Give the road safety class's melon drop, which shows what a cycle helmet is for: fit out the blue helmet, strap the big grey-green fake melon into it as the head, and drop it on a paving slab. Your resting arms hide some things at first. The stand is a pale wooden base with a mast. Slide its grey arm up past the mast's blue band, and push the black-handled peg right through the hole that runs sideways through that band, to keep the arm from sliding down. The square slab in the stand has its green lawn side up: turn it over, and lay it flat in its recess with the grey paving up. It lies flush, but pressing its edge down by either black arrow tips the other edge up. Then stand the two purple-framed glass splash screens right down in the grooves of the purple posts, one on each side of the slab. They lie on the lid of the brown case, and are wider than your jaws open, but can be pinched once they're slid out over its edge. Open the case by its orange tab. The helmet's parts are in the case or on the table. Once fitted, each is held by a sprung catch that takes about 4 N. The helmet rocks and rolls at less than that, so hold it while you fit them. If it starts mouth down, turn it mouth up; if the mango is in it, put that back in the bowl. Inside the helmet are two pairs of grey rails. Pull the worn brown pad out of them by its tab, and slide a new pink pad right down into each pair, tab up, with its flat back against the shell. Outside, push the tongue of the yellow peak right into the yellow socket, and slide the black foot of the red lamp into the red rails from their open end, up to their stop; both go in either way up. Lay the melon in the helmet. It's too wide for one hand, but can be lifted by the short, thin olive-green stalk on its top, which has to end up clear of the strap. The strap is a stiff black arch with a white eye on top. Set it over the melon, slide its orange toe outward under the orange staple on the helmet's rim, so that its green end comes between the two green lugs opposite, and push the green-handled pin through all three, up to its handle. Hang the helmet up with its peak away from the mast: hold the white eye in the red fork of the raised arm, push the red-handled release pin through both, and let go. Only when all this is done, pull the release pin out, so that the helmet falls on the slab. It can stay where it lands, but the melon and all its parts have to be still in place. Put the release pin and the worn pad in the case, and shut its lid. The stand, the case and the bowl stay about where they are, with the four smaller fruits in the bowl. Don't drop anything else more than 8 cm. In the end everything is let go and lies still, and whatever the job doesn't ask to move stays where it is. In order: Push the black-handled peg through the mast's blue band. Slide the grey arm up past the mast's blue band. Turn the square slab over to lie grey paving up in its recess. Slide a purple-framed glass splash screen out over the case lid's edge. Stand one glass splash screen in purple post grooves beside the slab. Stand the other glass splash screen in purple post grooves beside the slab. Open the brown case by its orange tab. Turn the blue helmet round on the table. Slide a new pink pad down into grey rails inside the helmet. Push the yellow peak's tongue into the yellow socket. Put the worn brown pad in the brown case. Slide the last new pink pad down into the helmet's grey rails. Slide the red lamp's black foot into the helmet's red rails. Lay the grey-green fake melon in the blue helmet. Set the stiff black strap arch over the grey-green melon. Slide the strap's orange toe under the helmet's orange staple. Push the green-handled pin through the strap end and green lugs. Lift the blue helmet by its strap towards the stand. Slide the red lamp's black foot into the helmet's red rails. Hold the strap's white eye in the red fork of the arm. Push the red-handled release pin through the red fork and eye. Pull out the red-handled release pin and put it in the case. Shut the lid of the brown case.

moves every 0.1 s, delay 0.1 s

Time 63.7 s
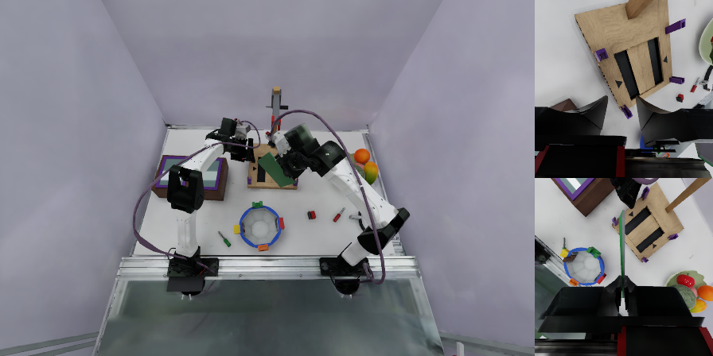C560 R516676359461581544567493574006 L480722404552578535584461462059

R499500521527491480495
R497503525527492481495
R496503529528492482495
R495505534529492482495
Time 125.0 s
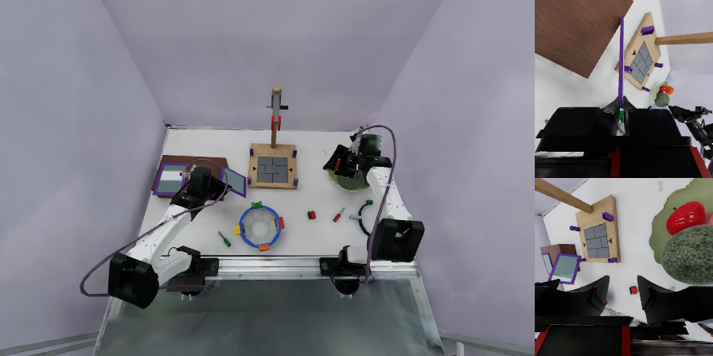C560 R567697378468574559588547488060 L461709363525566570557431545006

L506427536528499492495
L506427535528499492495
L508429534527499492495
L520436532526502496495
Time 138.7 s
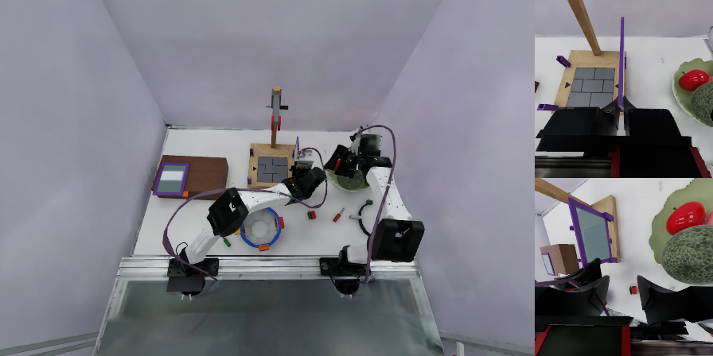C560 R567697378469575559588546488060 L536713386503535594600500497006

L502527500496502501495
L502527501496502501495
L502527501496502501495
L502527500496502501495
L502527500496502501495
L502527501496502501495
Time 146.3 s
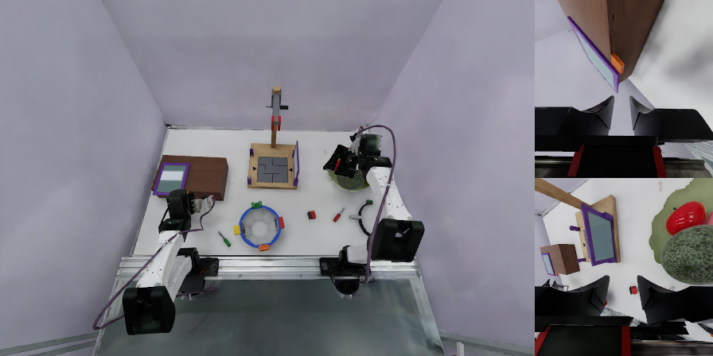C560 R567697378469575559588546488060 L399719352467563570506576435033

L495502510501507504500
L496503508501506504500
L496504507501506504500
L495505506500505504500
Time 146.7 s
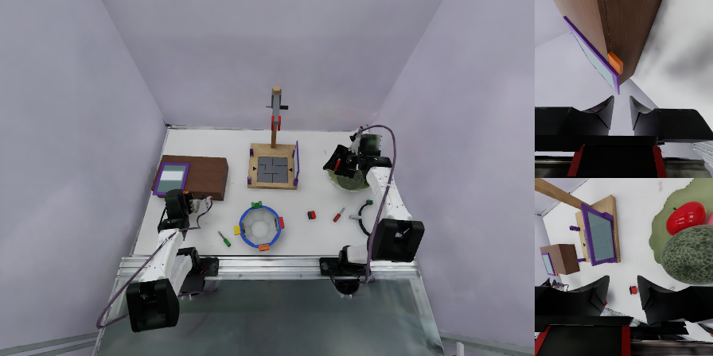C560 R567697378469575559588546488060 L396720354467562571501575434033

L497504506500505503500
L499502505501504502500
L502501504501504501500
L503502503501503500500
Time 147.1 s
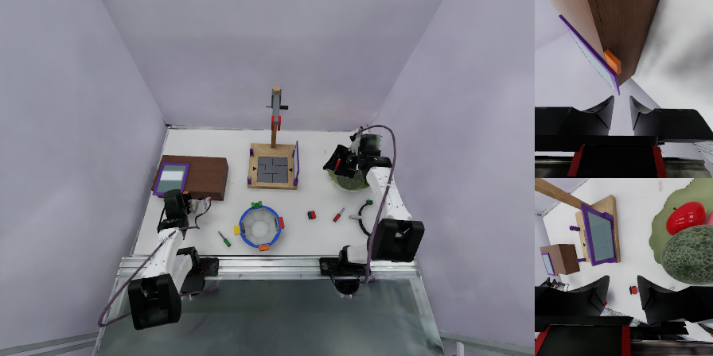C560 R567697378469575559588546488060 L395721354466562571498575434033

L502502503501503500500
L502503502501503500500
L502502502
L501502501
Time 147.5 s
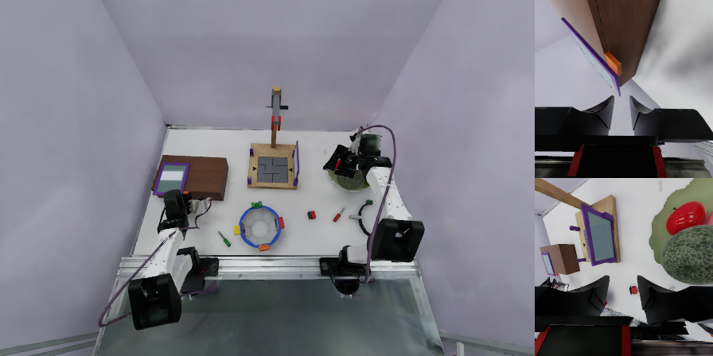C560 R567697378469575559588546488060 L395721355467562572497575434033

L501500502
hold
hold
hold
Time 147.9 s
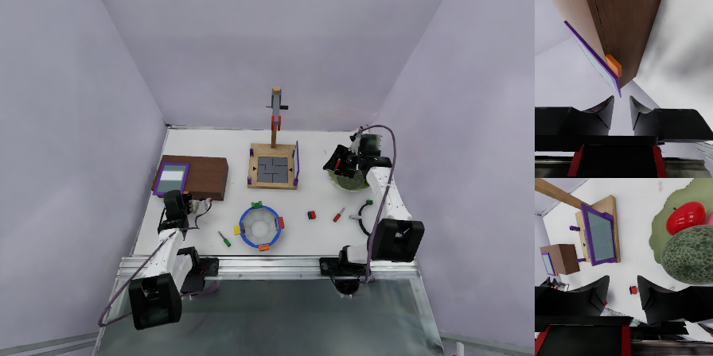C560 R567697378469575559588546488060 L395721355468561573496576435033

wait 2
L500503505
L500506510
L500505511
L500501513
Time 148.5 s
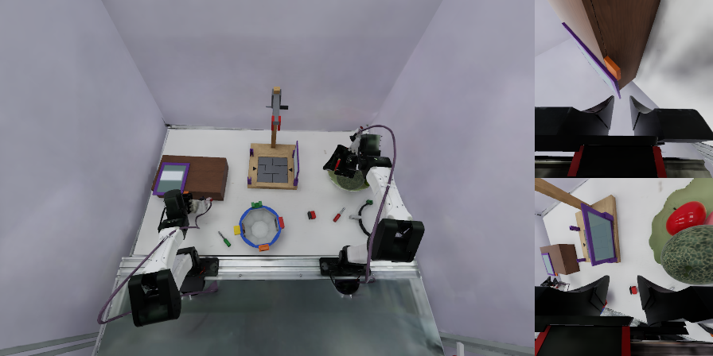C560 R567697378469575559588546488060 L395724357469563571496574433033

L500497513503499500500
L500496513503499500500
L500496511
L501496510
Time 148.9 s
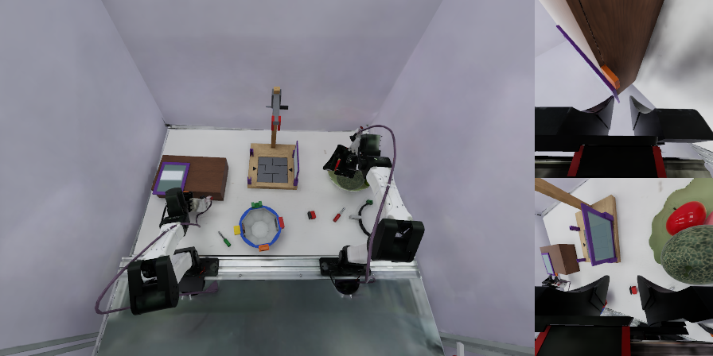C560 R567697378469575559588546488060 L394725359468562572496575434033

L502497511
L503498512
L503498511
L504498508
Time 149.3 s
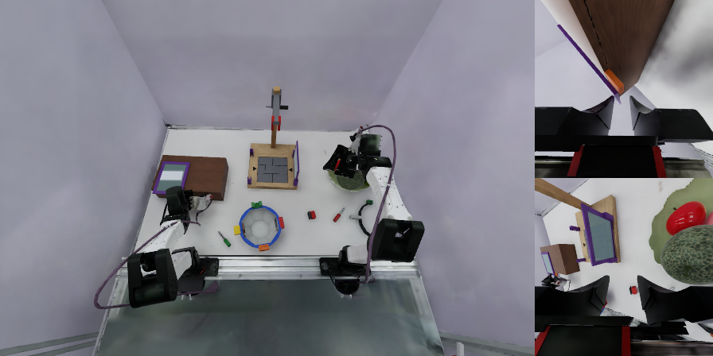C560 R567697378469575559588546488060 L394725361467560573496576435033

L504498505
L504498504
L504498504
L504498504
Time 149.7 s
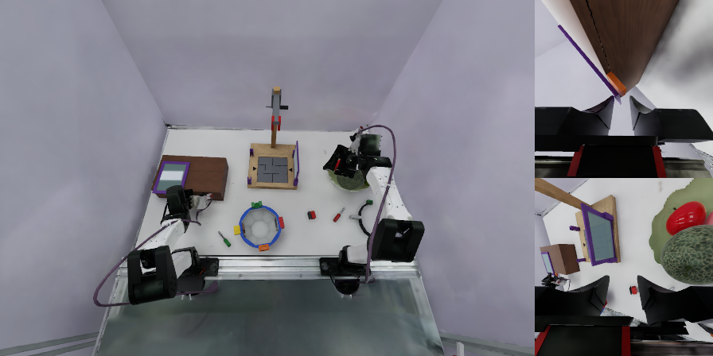C560 R567697378469575559588546488060 L394725362467560573495576435033

L504498503
L503498501
hold
hold
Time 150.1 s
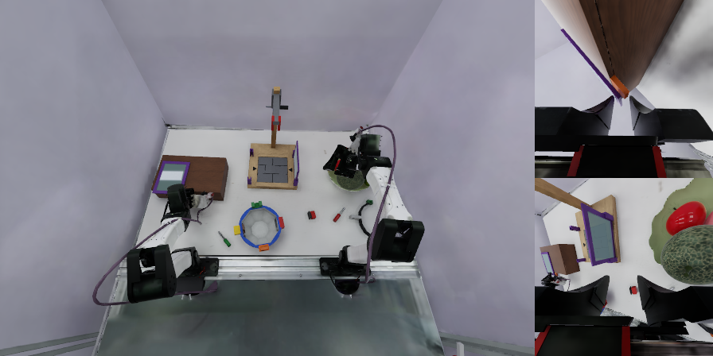C560 R567697378469575559588546488060 L395725363468561572496575434033

hold
hold
hold
hold
hold
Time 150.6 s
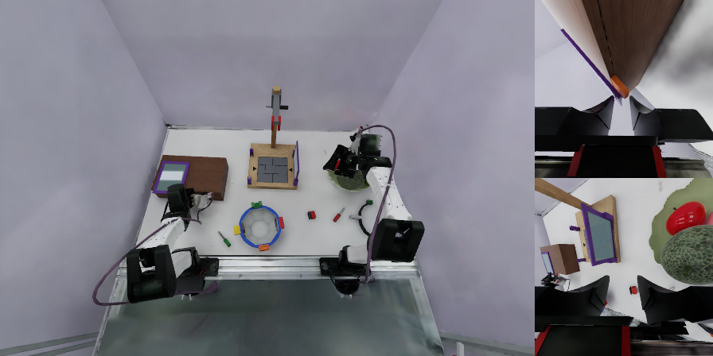C560 R567697378469575559588546488060 L395725363468562572497575434033

hold
hold
hold
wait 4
L499499501501500500467
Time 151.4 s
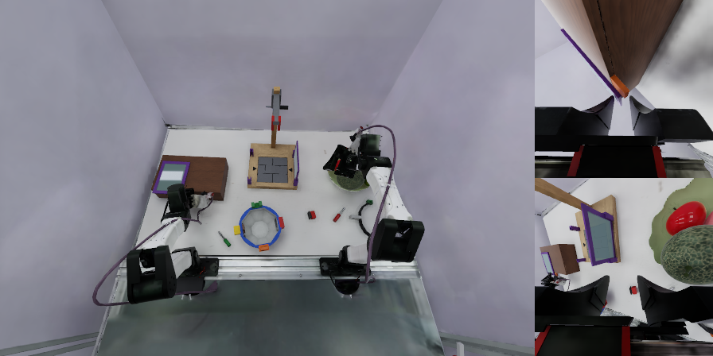C560 R567697378469575559588546488060 L395725363468562572497575434033

L499499501500500500467
L499502499499500500477
L500510495496500499487
L500509495496500499487
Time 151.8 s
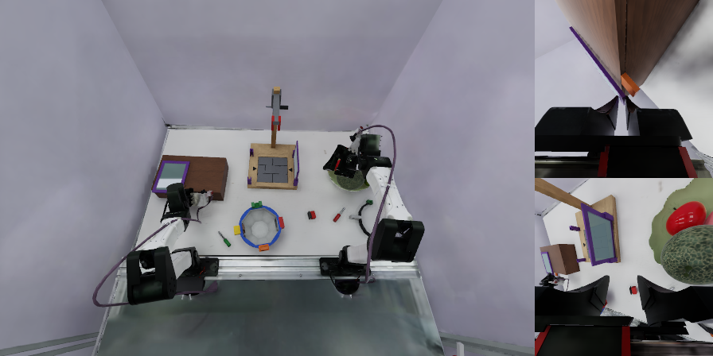C560 R567697378469575559588546488060 L395722364468558575496578437014

L500509495496500499487
L500509496496500499490
L501509496496500499490
L501509496496500499490
L502508496496500499490
L501508496497500499490
L501507496497500499490
L500507496497500500490
L501506496
L501506497
L501505497
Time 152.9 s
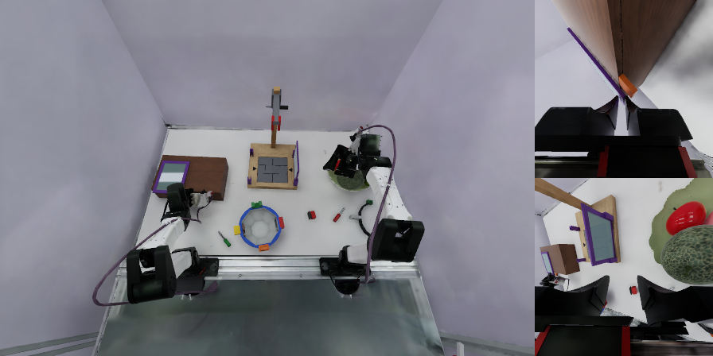C560 R567697378469575559588546488060 L395723364468559574496577436014

L500504497
L500504497
L500504497
L500504497
L500504497
L500504497
L500503497
L500503497
L500503497
L501503498
L501503498
L500503498
L500503498
L500503498
L501503498
R486495501500500502500 L500492500
R471490501501500503500 L500482501
R460486502501499504500 L500473503
R457482503502500504500 L500464508
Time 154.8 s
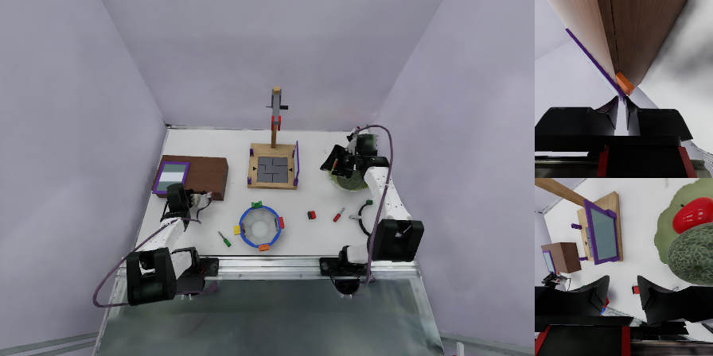C560 R562697378466575557587548489060 L395723363468561572496575434014

R459477506504502505500 L499456514503499499490
R462477507504504504500 L499453517506499500490
R460482508504504505500 L499447523508499500490
R459486509504504505500 L499442528511499501490
